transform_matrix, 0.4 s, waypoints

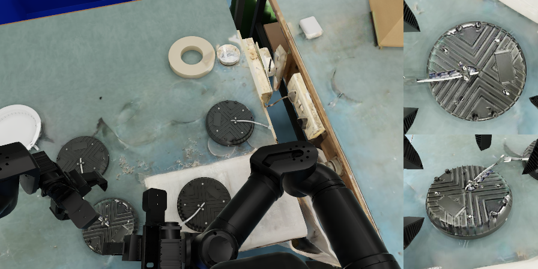R 221 252 57, 15 62 -77, -17 -75 -63, 62. L 366 321 21, -10 -6 -99, -50 86 -1, 94. Camera 155 54 889, 36 -9 -93, -23 -97 0
right matrix: 0.974 -0.174 0.146 0.221 -0.227 -0.754 0.617 0.252 0.003 -0.634 -0.773 0.057; gripper: 0.062
left matrix: -0.859 -0.503 -0.096 0.366 -0.499 0.864 -0.063 0.321 0.114 -0.006 -0.993 0.021; gripper: 0.094

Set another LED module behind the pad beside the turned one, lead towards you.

right matrix: 0.974 -0.175 0.146 0.219 -0.228 -0.756 0.613 0.251 0.003 -0.631 -0.776 0.030; gripper: 0.061
left matrix: -0.859 -0.503 -0.100 0.362 -0.498 0.865 -0.066 0.320 0.120 -0.007 -0.993 -0.004
